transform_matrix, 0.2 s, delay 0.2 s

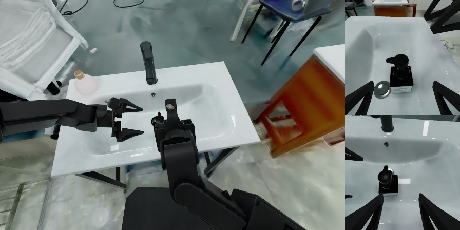R 430 26 86, 76 9 -64, 17 -98 6, 53. L 470 145 32, 14 -93 -35, -99 -15 1, 89. Base. Camera 217 25 513, 50 1 -87, 2 -100 0
right matrix: 0.627 0.166 0.761 0.430 0.152 -0.984 0.090 0.026 0.764 0.059 -0.642 0.086; gripper: 0.053
left matrix: 0.061 -0.988 0.141 0.470 -0.346 -0.154 -0.926 0.145 0.936 0.007 -0.351 0.032; gripper: 0.089
base: 0.000 0.000 0.000

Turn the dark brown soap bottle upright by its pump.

right matrix: 0.626 0.164 0.762 0.431 0.149 -0.985 0.090 0.025 0.765 0.057 -0.641 0.087
left matrix: 0.059 -0.988 0.145 0.472 -0.341 -0.157 -0.927 0.144 0.938 0.005 -0.346 0.036; gripper: 0.090
